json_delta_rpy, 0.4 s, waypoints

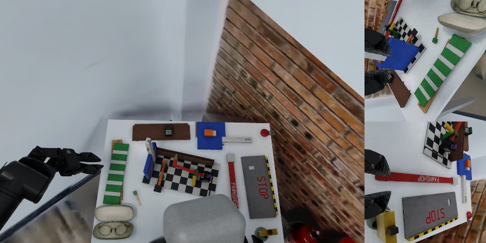R 99 -241 78, 74 11 -67, 7 -99 -8, 27. L 351 350 225, 20 -56 -80, 85 51 -15, 24. Camera 75 47 1248, 41 -1 -91, 1 -100 2

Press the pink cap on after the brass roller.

{"right": {"position": {"x": -39.6, "y": -23.3, "z": -21.7}, "rotation": {"roll": -2.5, "pitch": -2.6, "yaw": 0.7}}, "left": {"position": {"x": -0.1, "y": 0.1, "z": -0.1}, "grip": 0.27}}
